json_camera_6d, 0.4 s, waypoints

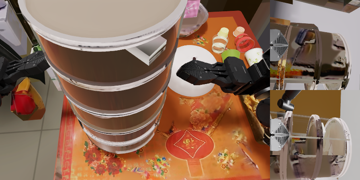R 117 -44 520, -95 -4 -32, -13 -87 47, 0. L -214 -82 545, 94 -30 -15, 14 77 -63, 0. Camera 762, 0 -54 -84
{"right": {"position": [0.117, -0.044, 0.520], "rotation": [0.297, -0.490, -0.819, -0.129, -0.871, 0.474], "gripper": 0.000}, "left": {"position": [-0.214, -0.082, 0.545], "rotation": [-0.302, -0.568, -0.765, 0.145, 0.766, -0.626], "gripper": 0.000}}

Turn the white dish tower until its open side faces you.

{"right": {"position": [0.109, -0.107, 0.560], "rotation": [0.290, -0.600, -0.746, -0.029, -0.784, 0.620], "gripper": 0.000}, "left": {"position": [-0.212, -0.013, 0.502], "rotation": [-0.282, -0.443, -0.851, 0.043, 0.880, -0.472], "gripper": 0.000}}
